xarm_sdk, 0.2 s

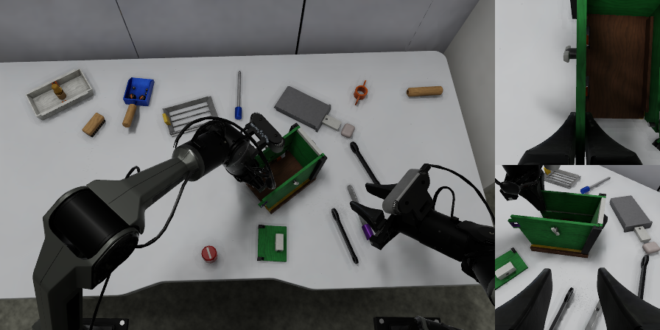R 246 -211 152, 57 63 -53, 74 -68 -1, 41. L 341 6 61, 14 -19 -97, -79 -62 0, 6. Camera 9 2 853, 40 0 -92, -1 -100 -1
right.set_servo_cartesian([246.1, -210.6, 152.4, -179.3, -58.2, 46.7])
right.set_gripper_position(348)
left.set_servo_cartesian([341.3, 6.4, 61.4, 179.8, -13.6, -51.7])
left.set_gripper_position(50)

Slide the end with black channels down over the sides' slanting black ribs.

right.set_servo_cartesian([246.1, -210.8, 152.6, -179.3, -58.2, 46.7])
left.set_servo_cartesian([336.6, 2.8, 61.4, 179.8, -14.3, -39.8])
left.set_gripper_position(0)
